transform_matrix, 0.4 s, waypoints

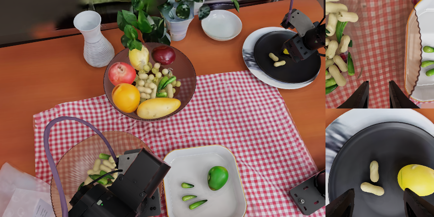R 378 -549 84, 45 0 -89, 18 -98 9, 53. L 190 44 113, 15 -18 -97, -34 -93 12, 21. Camera 117 25 698, 38 -19 -91, -45 -89 0
right matrix: 0.873 0.182 0.453 0.378 0.204 -0.979 0.002 -0.549 0.444 0.091 -0.892 0.084; gripper: 0.053
left matrix: 0.928 -0.341 0.150 0.190 -0.313 -0.932 -0.181 0.044 0.202 0.121 -0.972 0.113; gripper: 0.021

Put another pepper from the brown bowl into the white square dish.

right matrix: 0.873 0.183 0.453 0.378 0.204 -0.979 0.003 -0.549 0.444 0.090 -0.892 0.084; gripper: 0.052
left matrix: 0.990 0.105 0.097 0.194 0.119 -0.981 -0.151 0.075 0.080 0.161 -0.984 0.100; gripper: 0.020
